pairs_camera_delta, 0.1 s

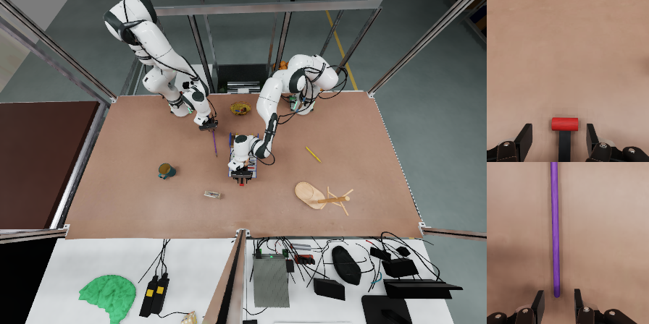R -257 -263 1153, 2 34 94, -98 19 -5, 35. L -7 140 1008, 1 77 64, -100 -3 5, 59. Camera 1039, -2 -33 -94

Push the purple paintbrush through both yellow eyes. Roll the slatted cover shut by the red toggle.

R: position x=+5 y=+7 z=+22 rotation rx=+0.0 ry=+0.2 rz=-0.2 grip=+1 | L: position x=-6 y=+16 z=+11 rotation rx=+0.1 ry=-1.0 rz=+1.0 grip=+1
